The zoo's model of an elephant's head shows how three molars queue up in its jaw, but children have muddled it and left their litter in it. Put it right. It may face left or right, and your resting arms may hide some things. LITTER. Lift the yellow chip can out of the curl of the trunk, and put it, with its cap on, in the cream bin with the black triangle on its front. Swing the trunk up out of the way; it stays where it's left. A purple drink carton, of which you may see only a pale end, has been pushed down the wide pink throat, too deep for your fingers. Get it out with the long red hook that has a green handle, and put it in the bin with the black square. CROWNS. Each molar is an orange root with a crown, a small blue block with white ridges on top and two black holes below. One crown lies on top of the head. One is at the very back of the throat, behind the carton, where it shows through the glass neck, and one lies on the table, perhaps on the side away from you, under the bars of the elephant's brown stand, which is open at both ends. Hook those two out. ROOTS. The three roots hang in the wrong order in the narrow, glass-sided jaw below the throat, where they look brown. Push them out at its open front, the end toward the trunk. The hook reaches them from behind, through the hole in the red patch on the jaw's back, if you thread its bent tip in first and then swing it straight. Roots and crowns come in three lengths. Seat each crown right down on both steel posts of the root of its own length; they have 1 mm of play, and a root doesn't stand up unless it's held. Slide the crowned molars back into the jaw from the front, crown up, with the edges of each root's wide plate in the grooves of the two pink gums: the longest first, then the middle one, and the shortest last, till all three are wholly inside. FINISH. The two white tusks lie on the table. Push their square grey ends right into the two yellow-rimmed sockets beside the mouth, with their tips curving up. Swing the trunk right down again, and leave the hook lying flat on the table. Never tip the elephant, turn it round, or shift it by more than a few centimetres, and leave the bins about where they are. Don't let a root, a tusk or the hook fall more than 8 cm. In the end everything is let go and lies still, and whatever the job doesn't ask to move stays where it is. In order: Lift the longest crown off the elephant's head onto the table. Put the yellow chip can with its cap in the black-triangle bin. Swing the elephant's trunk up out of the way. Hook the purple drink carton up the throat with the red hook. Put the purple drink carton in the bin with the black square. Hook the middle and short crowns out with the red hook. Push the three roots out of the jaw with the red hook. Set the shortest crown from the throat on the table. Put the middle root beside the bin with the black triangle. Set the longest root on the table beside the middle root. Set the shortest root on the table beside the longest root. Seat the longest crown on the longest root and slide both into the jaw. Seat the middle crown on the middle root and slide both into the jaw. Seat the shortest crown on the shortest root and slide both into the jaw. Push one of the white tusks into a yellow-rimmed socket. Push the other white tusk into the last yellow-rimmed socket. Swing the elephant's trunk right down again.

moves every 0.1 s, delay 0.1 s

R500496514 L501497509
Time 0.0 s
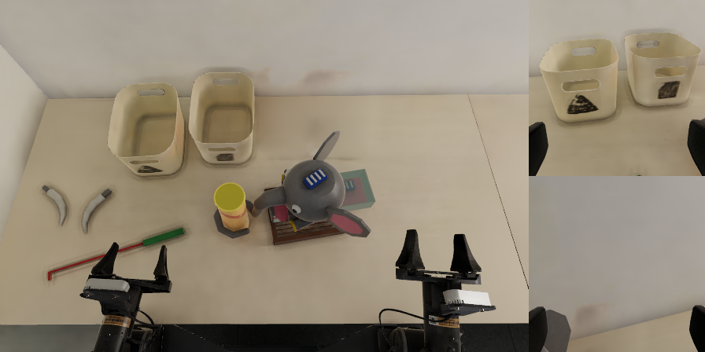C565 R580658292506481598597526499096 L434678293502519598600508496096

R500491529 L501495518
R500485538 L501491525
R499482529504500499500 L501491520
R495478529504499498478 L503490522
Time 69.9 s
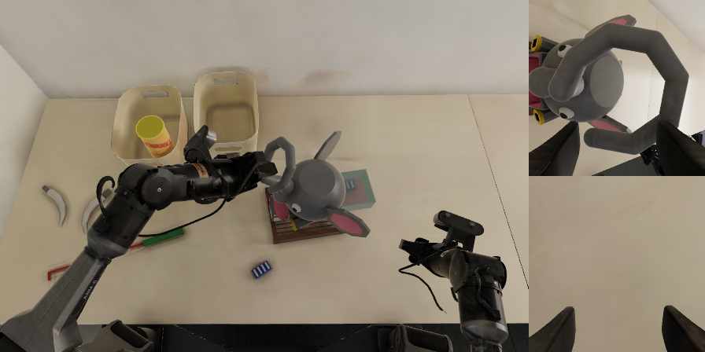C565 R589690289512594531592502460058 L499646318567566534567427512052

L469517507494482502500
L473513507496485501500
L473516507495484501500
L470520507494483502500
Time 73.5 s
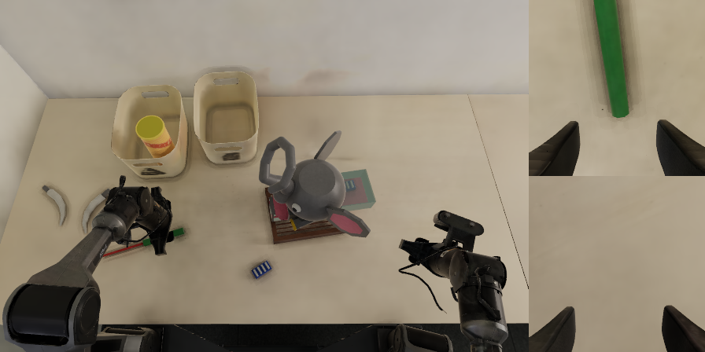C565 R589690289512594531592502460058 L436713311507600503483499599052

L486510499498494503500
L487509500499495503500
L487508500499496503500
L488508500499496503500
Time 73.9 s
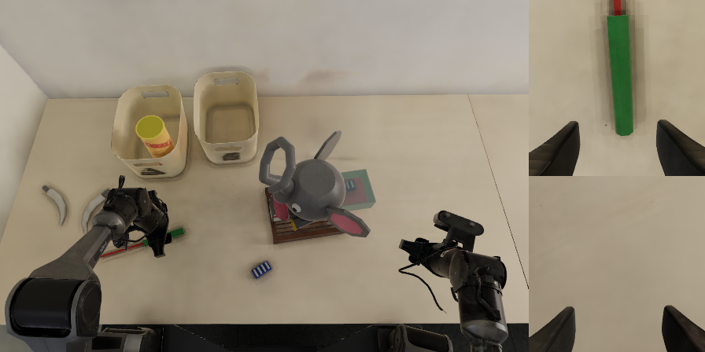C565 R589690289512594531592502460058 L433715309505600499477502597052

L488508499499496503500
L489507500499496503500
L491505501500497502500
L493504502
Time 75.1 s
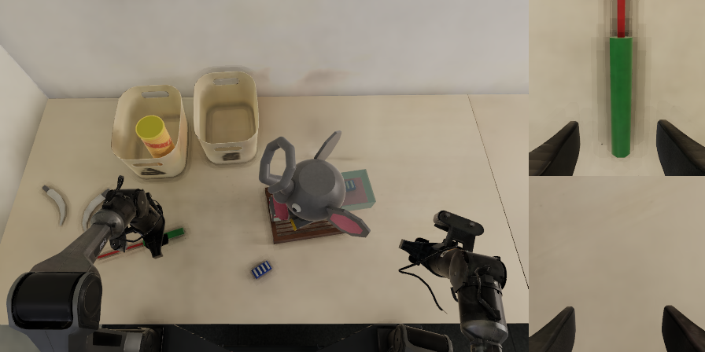C565 R589690289512594531592502460058 L430718309503600498472502596052

hold
hold
L499509501500500500488
L498516501500500500488
L498519501500500500494
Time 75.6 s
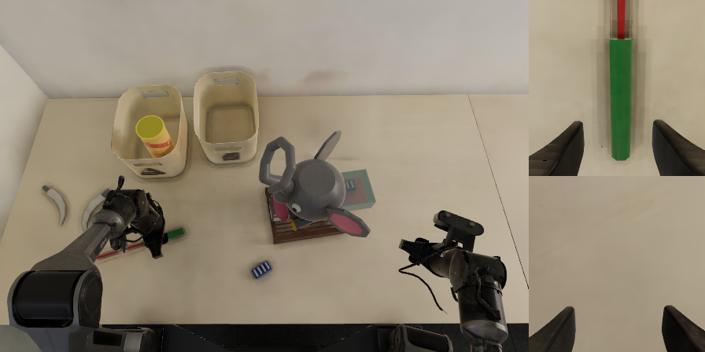C565 R589690289512594531592502460058 L429719309503600498472503596043

L499513501
L499510502
L499510502
L499510502
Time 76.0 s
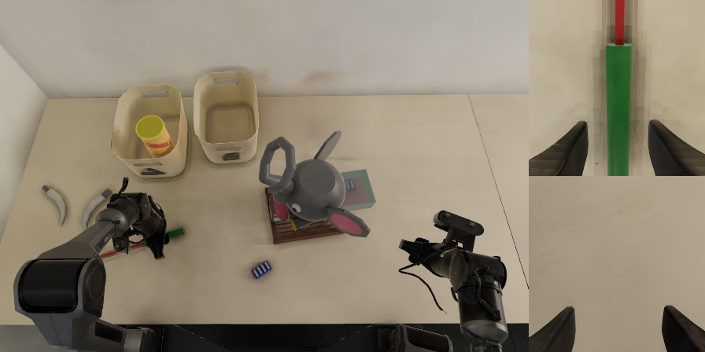C565 R589690289512594531592502460058 L429724309503600498471503596040

L499509501
L499508501
L499508501
L500508501
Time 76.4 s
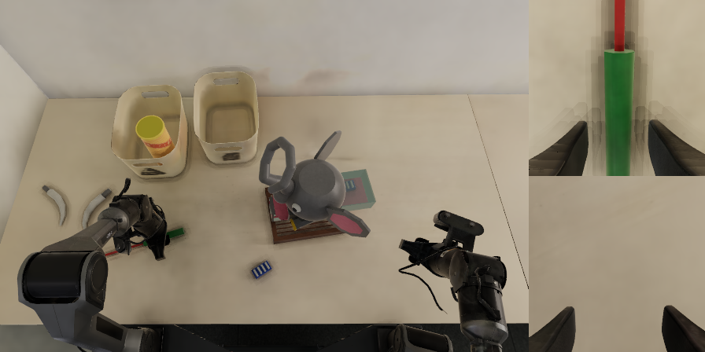C565 R589690289512594531592502460058 L428727310503600498471503596040

L500505501
L501503500
hold
hold
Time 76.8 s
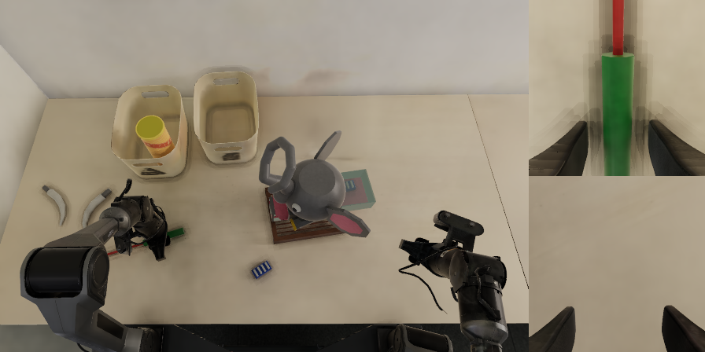C565 R589690289512594531592502460058 L428729310503600498471503596040

hold
hold
L501500500500500500467
L500500500500500500467
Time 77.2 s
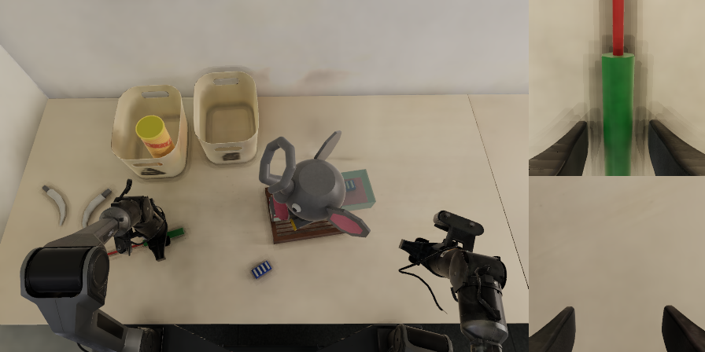C565 R589690289512594531592502460058 L428729310503600498472503596033

L500500500500500500483
L500500500500500500491
L500499500500500500491
L500500500500500500491
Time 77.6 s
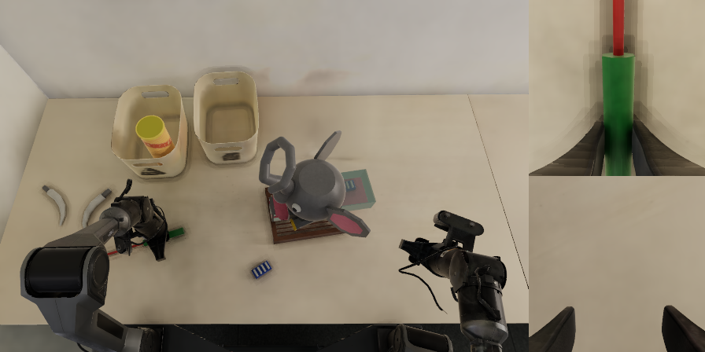C565 R589690289512594531592502460058 L428729310503600498472503596017

L499480498500501500490
L498460495501503501490
L497460495503510503490
L496470496505516504490
L495481497507521505490
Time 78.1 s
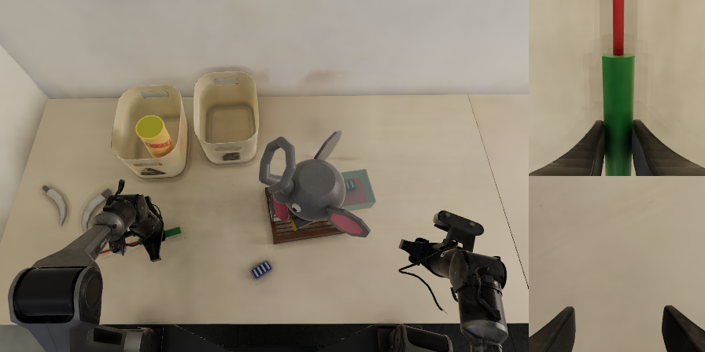C565 R589690289512594531592502460058 L427721308502600500477500597017

L496485495507523506490
L496487494508524507490
L496487496509524507490
L496486497509524507490
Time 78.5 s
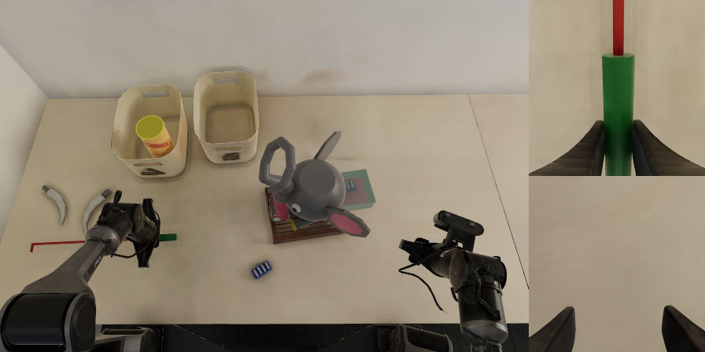C565 R589690289512594531592502460058 L426716306497600506501494600017

L496486497509524507490
L496487497509524508490
L496487497509524508490
L497487497509524508490
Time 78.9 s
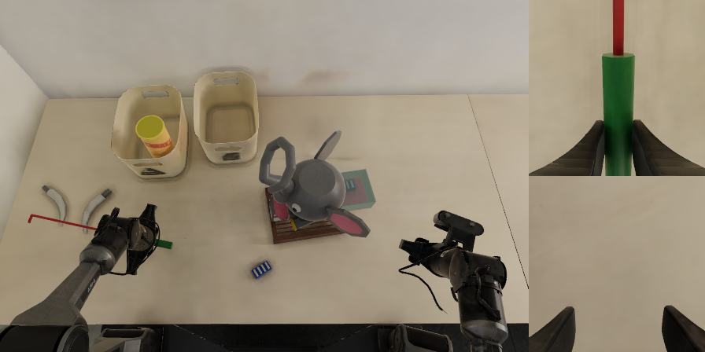C565 R589690289512594531592502460058 L425713303492599515527487595017

L497487497508524508490
L497488497508524509490
L497488497509524509490
L497488498509524510490
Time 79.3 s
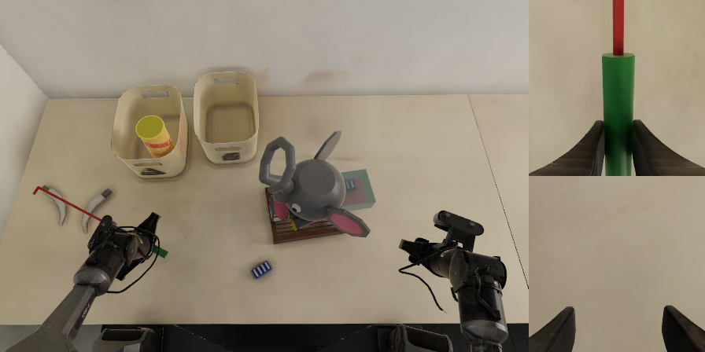C565 R589690289512594531592502460058 L424711301490597524552485584017

L497488498509523510490
L497488499509523511490
L497488499508522511490
L497488499508522511490
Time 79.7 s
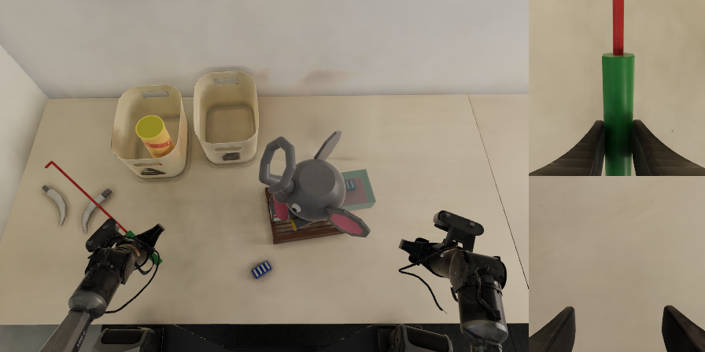C565 R589690289512594531592502460058 L423708299487593534573486567017

L497489499508522511490
L497489499508522512490
L497489500508522513490
L498489501507521513490
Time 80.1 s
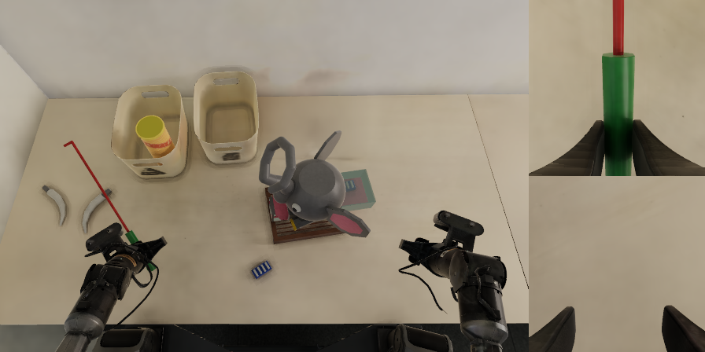C565 R589690289512594531592502460058 L423706297486590542589492546017

L498489501507521513490
L498490502507521514490
L498490502506521514490
L499490503506520514490
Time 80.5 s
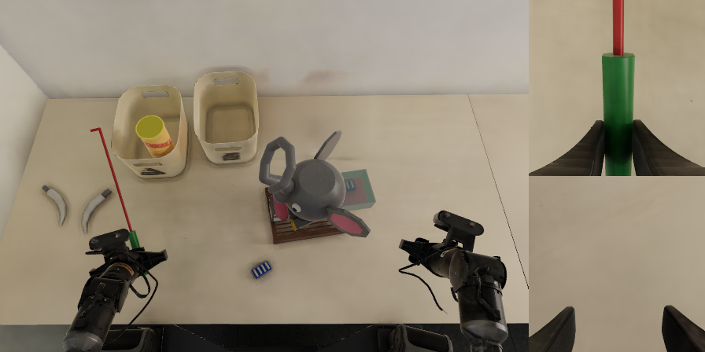C565 R589690289512594531592502460058 L423705295485586549597504523017

L499490504505520514490
L499490505505520514490
L499490505504520515490
L500490506504520515490
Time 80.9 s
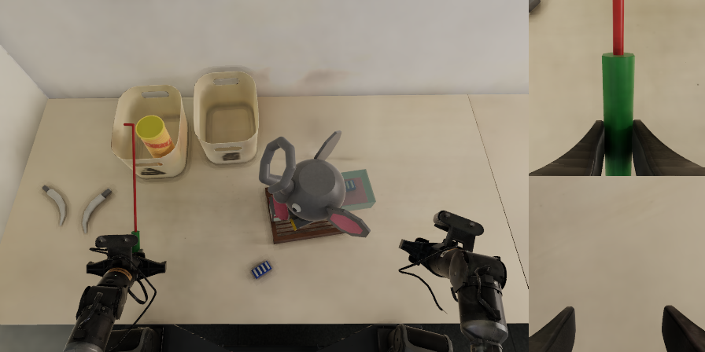C565 R589690289512594531592502460058 L422704295484582555598520500017

L501491507503519514490
L501491507503520515490
L501491508502520515490
L501492508502519514490
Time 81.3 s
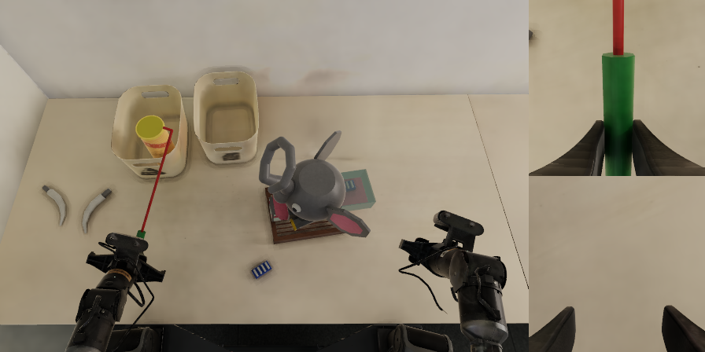C565 R589690289512594531592502460058 L422703295483580558591536477017

L502492509501519514490
L502492510501519514490
L502492511501519514490
L503492512500520514490
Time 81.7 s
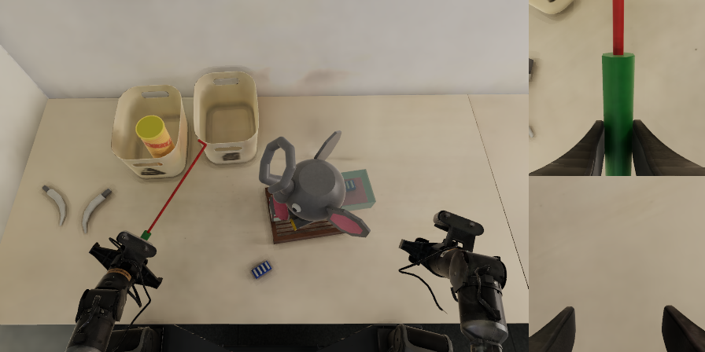C565 R589690289512594531592502460058 L423703296484578560577548458017

L503492513499520514490
L504492515499520513490
L505493515499520512490
L506494516498520512490
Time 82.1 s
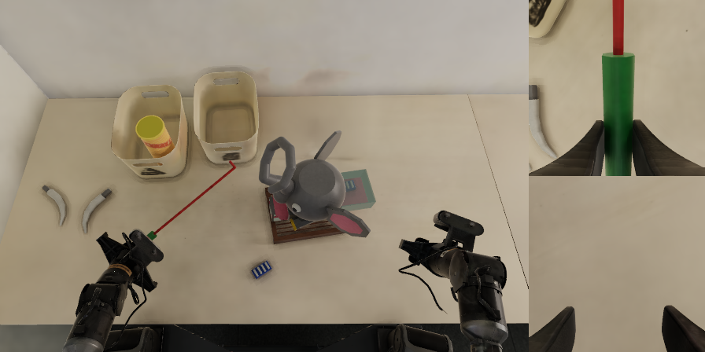C565 R589690289512594531592502460058 L423704297485579559556556439017

L506495516498520512490
L506496516498519512490
L505496515499518511490
L504495514500514509490
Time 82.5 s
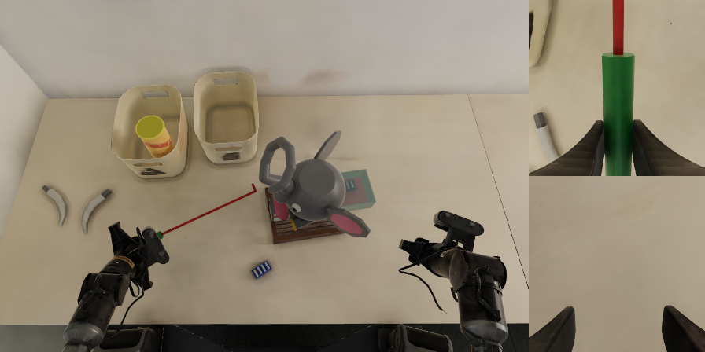C565 R589690289512594531592502460058 L425705300488581557534558426017

L504495513500514508490
L505496513500513507490
L505497514499514508490
L505496512500509504490
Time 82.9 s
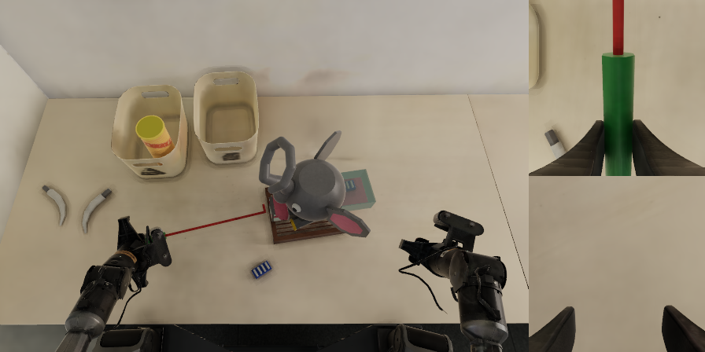C565 R589690289512594531592502460058 L426706301489582556516557419017

L503494510502505502490
L502493508503503501490
L502493508503501500490
L502493507503500499490
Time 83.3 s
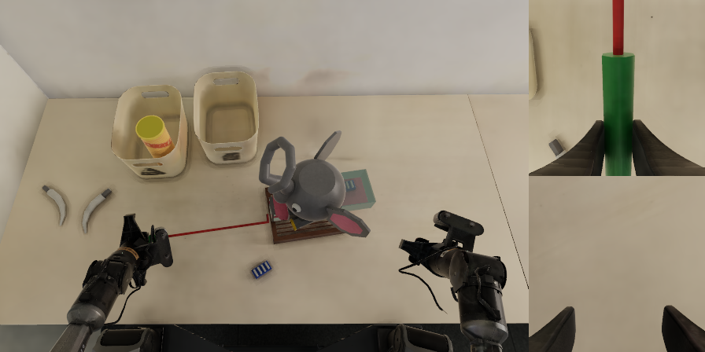C565 R589690289512594531592502460058 L426707302490583554509555417017

L502493507503500499490
L501494506
L501496504
L501498502
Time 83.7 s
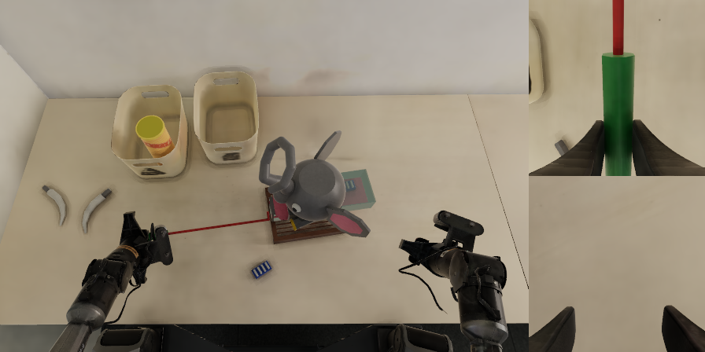C565 R589690289512594531592502460058 L426706304490582556509557418018

hold
hold
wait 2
L507499502502499501490
L514497505504499501490
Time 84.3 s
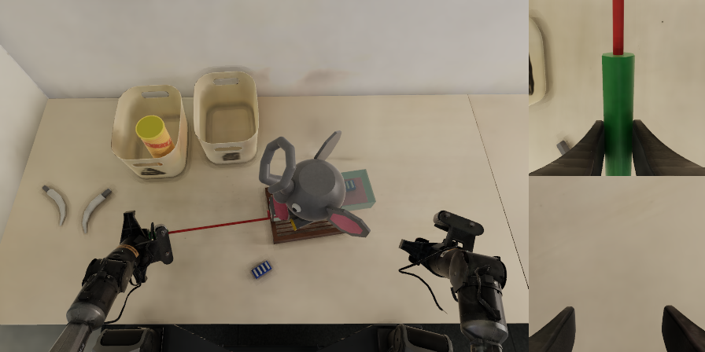C565 R589690289512594531592502460058 L427705304491582557509557419018

L519497506505498501490
L522499504504499501490
L522501502503498501490
L521502501502498502490
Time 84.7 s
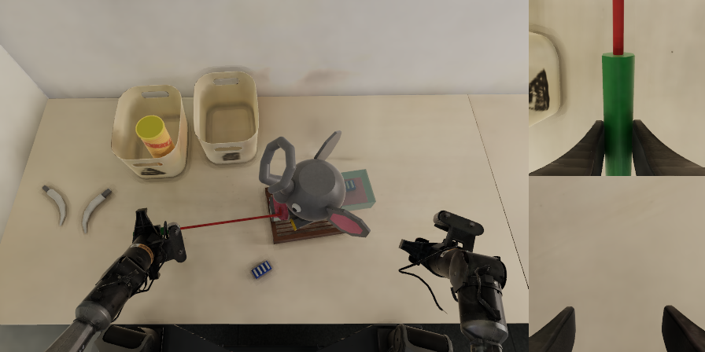C565 R589690289512594531592502460058 L435704306491578562508562422017

L518502500501497502490
L515501500500497502490
L514500500500498503490
L514500500500498503490
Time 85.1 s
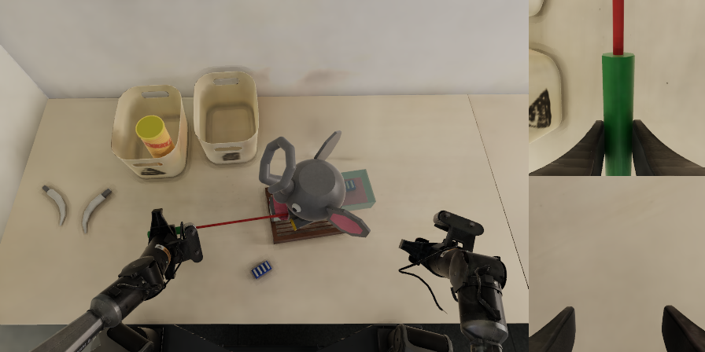C565 R589690289512594531592502460058 L443704307491577563509563423018

L514500501500498503490
L514500502500498503490
L517500503
L519500504
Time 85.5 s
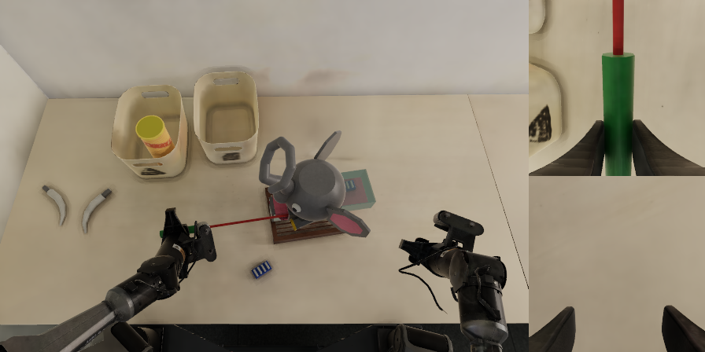C565 R589690289512594531592502460058 L451704307491577563510563423018

L524500505499499502490
L529500506
L531500506498499502490
L529501504498498503490
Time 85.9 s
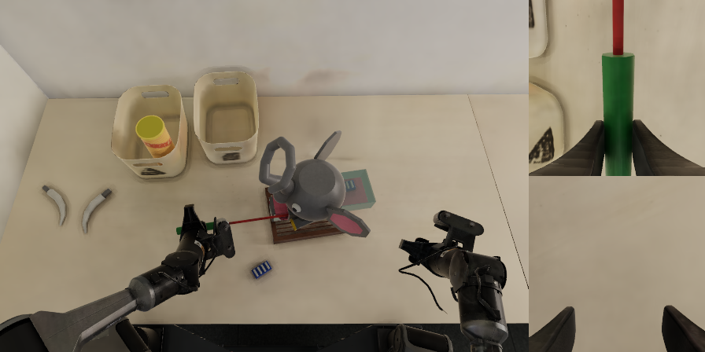C565 R589690289512594531592502460058 L461704309491578562509563423018

L519501502498498503490
L514502502498498502490
L511502502497498502490
L510501502497498502490
